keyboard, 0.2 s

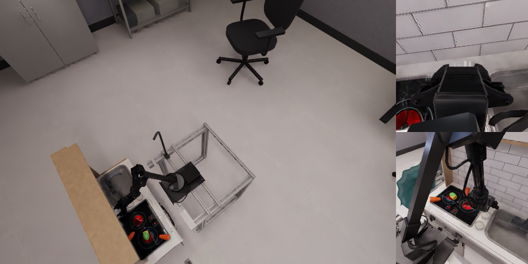R -465 1309 212, -66 56 -50, -54 10 83, 41. Camera 1350, 0 87 49, 100 0 0

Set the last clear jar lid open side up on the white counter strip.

> a1 f9 w1 i3 q4 j2 x41
